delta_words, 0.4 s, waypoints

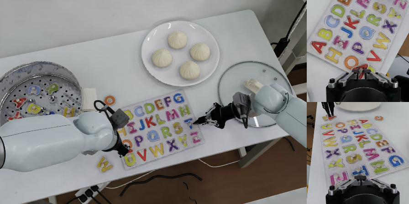R 153 1057 399, -72 70 -1, -3 -1 100, 0. L -94 1016 289, 20 97 10, 72 -8 -69, 8. Camera 1071, 0 91 42, 100 0 0

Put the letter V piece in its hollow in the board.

R right 2 down 3 near 2 tipaway 0 L right 17 up 3 away 2 cw 28 close 8
